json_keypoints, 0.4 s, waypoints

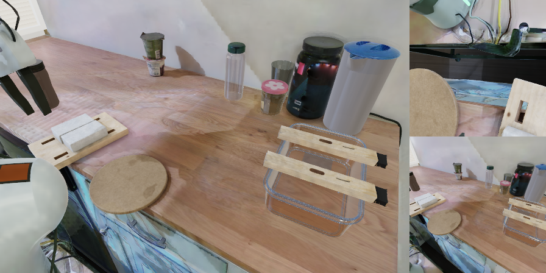R 244 248 162, 1 -36 -93, -4 93 -36, 79. Camera 1 -349 468, 68 40 -62, 49 -87 -1
{"arm": {"points": [242.9, 291.3, 273.6, 245.7, 202.0, 179.5, 242.3, 294.4, 143.8]}}

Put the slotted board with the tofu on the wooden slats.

{"arm": {"points": [159.1, 312.9, 183.0, 218.5, 203.2, 146.8, 190.7, 259.2, 69.0]}}
